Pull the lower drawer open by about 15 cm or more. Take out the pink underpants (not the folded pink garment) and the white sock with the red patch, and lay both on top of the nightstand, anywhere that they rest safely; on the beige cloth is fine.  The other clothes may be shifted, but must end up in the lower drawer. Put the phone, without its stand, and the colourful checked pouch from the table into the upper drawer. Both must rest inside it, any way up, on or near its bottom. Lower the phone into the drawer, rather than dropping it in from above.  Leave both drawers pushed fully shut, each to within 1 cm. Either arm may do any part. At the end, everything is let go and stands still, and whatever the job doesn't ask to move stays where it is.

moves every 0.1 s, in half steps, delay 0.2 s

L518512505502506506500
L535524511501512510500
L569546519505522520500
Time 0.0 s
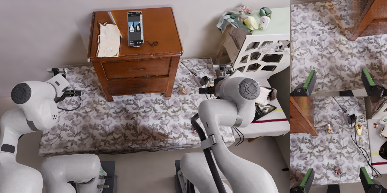C561 R586695365501586550600498503091e573656214 L406698362502587550600498499091e421656212

L594564527506530528500
L612576532506536532500
L616582532505538536500
L616582534505538536500
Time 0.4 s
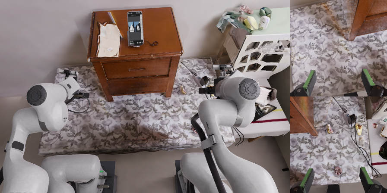C561 R586695365501586550600498503091e573656214 L416705365499586551599509488091e419654213

L616582536505538536500
L616582536506538534500
L620584539506538534500
L620584539506536534500
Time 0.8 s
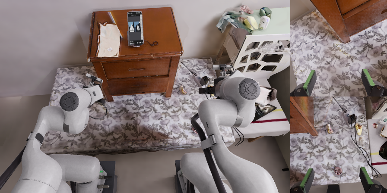C561 R586695365501586550600498503091e573656214 L435718370493583556589530466091e420648220

L622586539506536534500
L619586541506534534500
L613584546506532534500
L609580552508530535500
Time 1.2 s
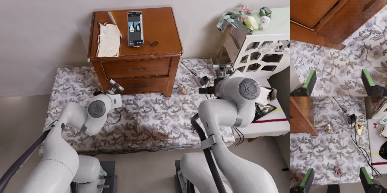C561 R586695365501586550600498503091e573656214 L450729373489579560576546453091e427641230

L608578556510530535500
L604576557514528533500
L598572557518526533500
L588568556522522536500
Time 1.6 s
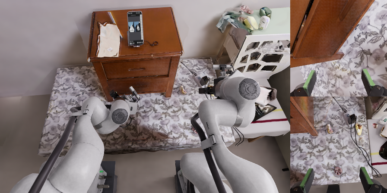C561 R586695365501586550600498503091e573656214 L466741379485573567556562445091e446640242

L578562558525520540500
L570556559531520542500
L564554563537520545500
L558552564539520545500
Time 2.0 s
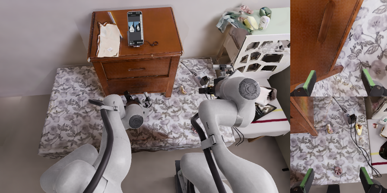C561 R586695365501586550600498503091e573656214 L480753385483566573539573444091e468651248

L555552566539518545500
L544540559536516537500
L537530551528512528500
L523514540521508518500
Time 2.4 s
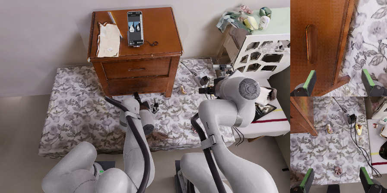C561 R586695365501586550600498503091e573656214 L488761391479552583518586451091e484671245

L514506529513504509500
L508500523508502503500
L505502516
L503502514
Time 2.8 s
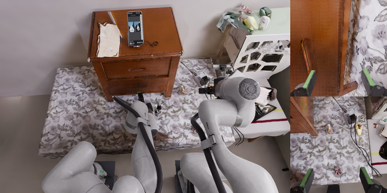C561 R586695365501586550600498503091e573656214 L490763394478543587509590458091e490684243

L505504512
L505504510
L503504508
L502504504
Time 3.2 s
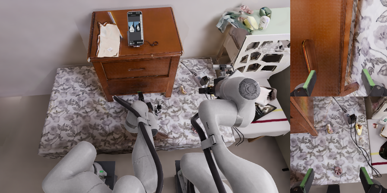C561 R586695365501586550600498503091e573656214 L490763395478543587510590458091e490685243

hold
hold
hold
hold
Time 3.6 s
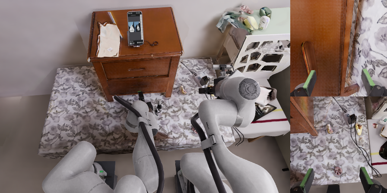C561 R586695365501586550600498503091e573656214 L491764396478542588510591459091e491686244

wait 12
L500498506
L497498518
L496500528
L495500538
L497500544
L499502546
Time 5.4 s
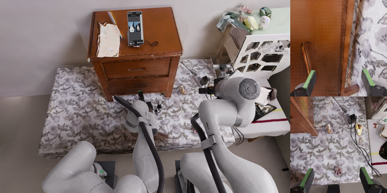C561 R586695365501586550600498503091e573656214 L490764397478543588511591459091e492687245

L499502544
L501504540
L501506536
L502508532502504506500
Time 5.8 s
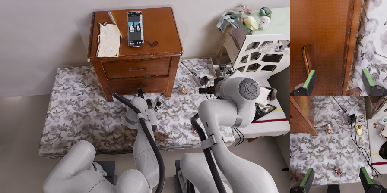C561 R586695365501586550600498503091e573656214 L490763402478543587513590459091e493687249

L502510528502504506500
L500512526502504506500
L500514524502502506500
L500514524
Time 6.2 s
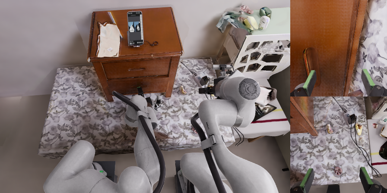C561 R586695365501586550600498503091e573656214 L490763404478543588512590459091e494688252

L500518524
L500520522
L498528522
L499534520
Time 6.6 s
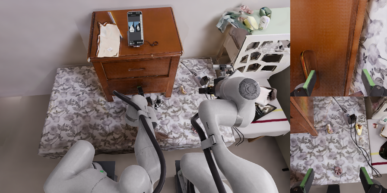C561 R586695365501586550600498503091e573656214 L490765405478543588511590458091e495689253

L501538518
L501544516
R480506503498502500500 L502548502
R459512507494502502500 L503552486
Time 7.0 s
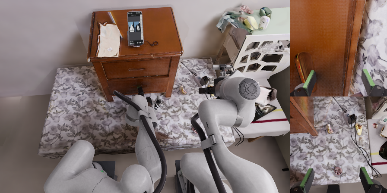C561 R586695365501586550600498503091e573655214 L490766406478542588511591459091e495691253

R431520511490504501500 L504554470
R411526514488506503500 L507556454
R405528515486508503500 L508556442
R403528515486508503500 L511558423
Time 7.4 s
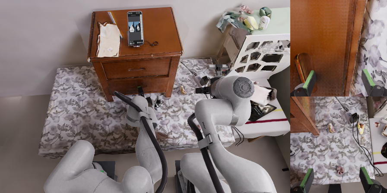C561 R579697366501588548600498502091e573654216 L490766406478540589510592461091e495694251

R403524517486508503500 L512560411494502500500
R404520519486508503500 L515562403494502500500
R402520521486508503500 L516562393492502499500
R402520521484508503500 L516562387490502499500
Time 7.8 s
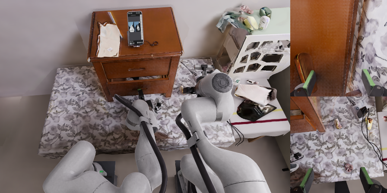C561 R563703367502591541600498498091e573648221 L491766398478538590510592463091e492694243

R402520521484508505500 L516562383490502499500
R400520519484508505500 L517560377488500499500
R398522519484508505500 L517560371486500499500
R403520517484508503500 L517560371484500497500
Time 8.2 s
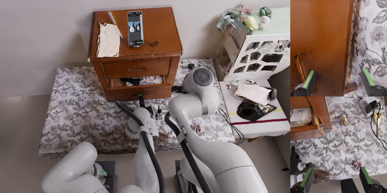C561 R552706370503593536600499495091e571643228 L491766388478536591509593465091e487693234

R403520515484508503500 L519560367484500497500
R401522513484508503500 L520560363484500497500
R407520509484508505500 L519560369484502497500
R405520507484508505500 L519560367484502497500
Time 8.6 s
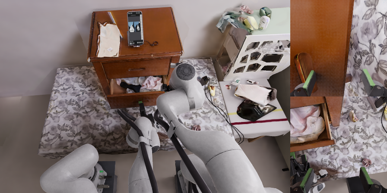C561 R537711372503595530600499492091e569637238 L493766373477535591509593466091e478688222

R403520505484508503500 L520560365484502497500
R414516502486508503500 L519560377484502497500
R420516500486506503500 L518560385482502497500
R430512499486506503500 L517560395482502497500
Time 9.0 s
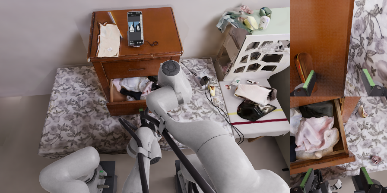C561 R525714373503597526599500490091e567633246 L494765362477535591509594466091e469684215

R438510500488506503500 L517562405482502497500
R446508498488506501500 L516562413482502497500
R458504497490506501500 L515562425482502497500
R468500498492506501500 L515562429482502497500
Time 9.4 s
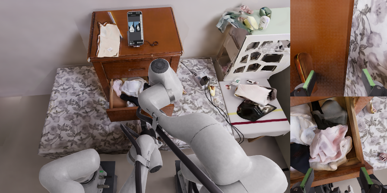C561 R517717374502598522599500488091e565631252 L495765354477535591509594466091e462680211

R476498496494504500500 L515562431482502497500
R482496497494504500500 L515562431482502497500
R484496495494504500500 L515562431482502497500
R484496495494504500500 L515562431482502497500
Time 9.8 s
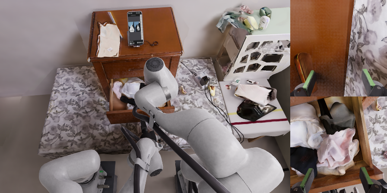C561 R513718374502598520599501488091e565630256 L495765350477535591509594466091e459678209

R484498495494504500500 L515562431482502497500
R488496495494504498500 L515562435482502497500
R492496495496504498500 L514562441482502497500
R496494496 L514562447482502495500
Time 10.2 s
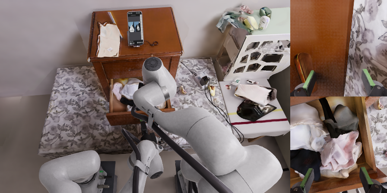C561 R511719374501598519599501487091e564630257 L495765347477535591509594466091e457677209

R498494496 L513562451482502495500
R500494496 L513562451482502497500
R500494496 L513562451482502497500
R500494498 L513562451482502497500
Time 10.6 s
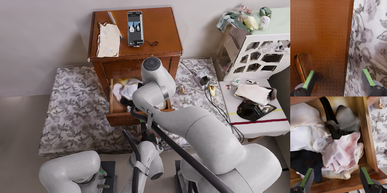C561 R510718374502598518599501487091e564630258 L495765347477535591509594466091e456677209

R500494500 L513562451482502497500
L513562451482502497500
L513562451482502497500
L513562451482502497500
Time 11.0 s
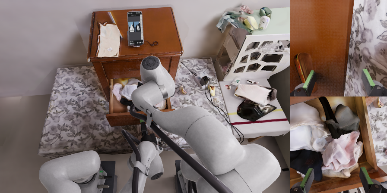C561 R510718374503598518599500486091e564630258 L495765347477535591509594466091e456677209

L513562451482502497500
L513562451482502497500
L513562451482502497500
L513562451482502497500
R500516502498498500500 L513562451482502497500
R500534504496498502500 L513562451482502497500
R500562506492496501500 L513562451482502497500
R499586510490494501500 L513562451482502497500
R499578514494494504500 L513562451482502497500
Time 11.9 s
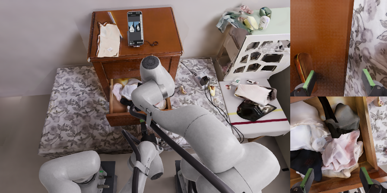C561 R510720373503599515599499486091e563629261 L495765347477535591509594466091e456677209

R499580516496492504500 L513562451482502497500
R499578518500492502500 L513562451482502497500
R501574516502492502500 L513562451482502497500
R501572514504494500500 L513562451482502497500
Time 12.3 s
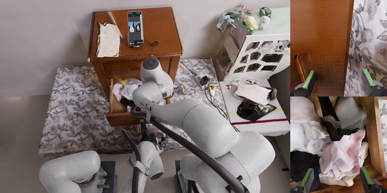C561 R510731374502600509599500486091e563628268 L495765347477535591509594466091e456677209

R503566512504494500500 L513562451482502497500
R503562510506496500500 L513562451482502497500
R503550510506498500500 L513562451482502497500
R501540508506498500500 L513562451482502497500
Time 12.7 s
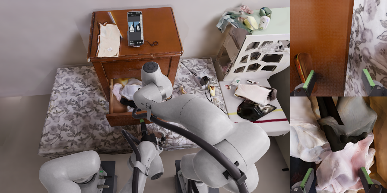C561 R510741375501600507599499488091e562628274 L495765347477535591509594466091e456677209

R502532504506498500460 L513562451482502497500
R502530504506498502460 L513562451482502497500
R502530504506498502460 L513562451482502497500
R502534500504498502460 L513562451482502497500
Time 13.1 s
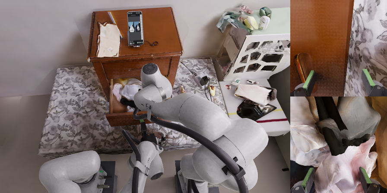C561 R509741376502600509599499489078e562628276 L495765347477535591509594466091e456677209

R502536498502498502460 L513562451482502497500
R502540494502498502460 L513562451482502497500
R503540492500498502460 L513562451482502497500
R501544490500498502462 L513562451482502497500
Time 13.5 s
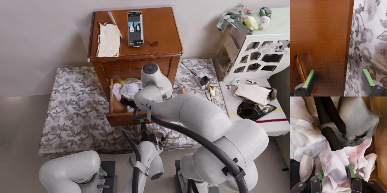C561 R510740378502599511599500488038e562628275 L495765347477535591509594466091e456677209

R503548486498498502472 L513562451482502497500
R501548486498498502476 L513562451482502497500
R501546486498498502476 L513562451482502497500
R501546486498498502476 L513562451482502497500
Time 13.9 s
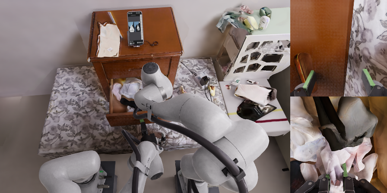C561 R510740378502599511599500488024e562628275 L495765347477535591509594466091e456677209

R499546486 L513562451482502497500
R499546486 L513562451482502497500
R499546486 L513562451482502497500
R499546486 L513562451482502497500
R501532486 L513562451482502497500
R501520484 L513562451482502497500
R501494482 L513562451482502497500
R504468478 L513562451482502497500
R506440476500496502490 L513562451482502497500
R506416476504494502478 L513562451482502497500
R506388478514490503484 L513562451482502497500
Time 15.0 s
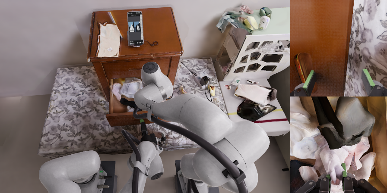C561 R511737377503599510599498487016e562628272 L495765347477535591509594466091e456677209

R510368479522488502490 L513562451482502497500
R516356477528484502490 L513562451482502497500
R520352473530484502490 L513562451482502497500
R522372473526484502490 L513562451482502497500
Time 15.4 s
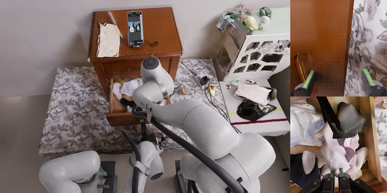C561 R511721377503598518600499491010e563629262 L495765347477535591509594466091e456677209

R520396475522486502490 L513562451482502497500
R516436479512490503490 L513562451482502497500
R509470483506492502490 L513562451482502497500
R507492488502494504490 L513562451482502497500
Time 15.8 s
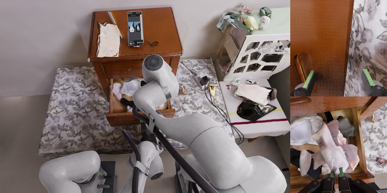C561 R513703375503595531600498496010e565632249 L495765347477535591509594466091e456677209

R505500490500494504490 L513562451482502497500
R505502490500494504490 L513562451482502497500
R503502490500494504490 L513562451482502497500
R503502490 L513562451482502497500
